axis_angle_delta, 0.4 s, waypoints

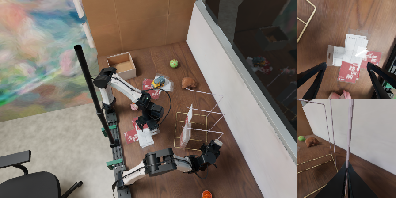R 568 -175 149, 78 61 -16, 62 -79 -1, 3. L 224 29 97, 1 -26 -97, -97 -25 5, 91. Camera 101 -458 1240, 13 51 -85, 97 -24 0

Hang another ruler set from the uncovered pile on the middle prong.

right position: 0.0 0.0 0.0; gripper: 0.0
left position: -3.0 -0.4 -4.9; rotation: 0.75 0.00 -0.66 21.3; gripper: 9.1
